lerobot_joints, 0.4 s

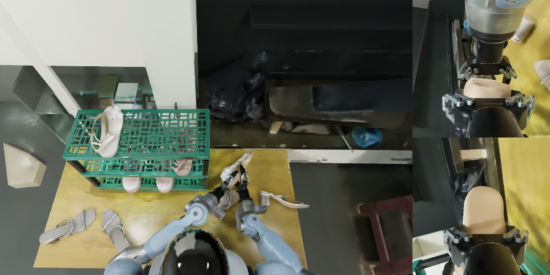R joints -69 49 -3 111 139 30 -9, 509 -185 171, 97 12 -21, -23 18 -96, 94. L joints 50 -74 22 -106 76 14 29, 466 -163 189, 72 -61 -34, -25 24 -94, 103. Camera 22 -17 1361, 49 0 -87, 1 -100 1
{"right_j1.pos": -68.9, "right_j2.pos": 48.9, "right_j3.pos": -3.1, "right_j4.pos": 110.9, "right_j5.pos": 138.5, "right_j6.pos": 29.9, "right_j7.pos": -8.8, "right_grip.pos": 91, "left_j1.pos": 49.5, "left_j2.pos": -74.2, "left_j3.pos": 22.0, "left_j4.pos": -106.4, "left_j5.pos": 76.5, "left_j6.pos": 13.7, "left_j7.pos": 29.0, "left_grip.pos": 100}

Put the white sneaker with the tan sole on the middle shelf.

{"right_j1.pos": -68.9, "right_j2.pos": 48.9, "right_j3.pos": -3.1, "right_j4.pos": 110.9, "right_j5.pos": 138.5, "right_j6.pos": 29.9, "right_j7.pos": -8.8, "right_grip.pos": 52, "left_j1.pos": 48.3, "left_j2.pos": -73.9, "left_j3.pos": 23.1, "left_j4.pos": -105.9, "left_j5.pos": 75.7, "left_j6.pos": 14.3, "left_j7.pos": 28.7, "left_grip.pos": 100}
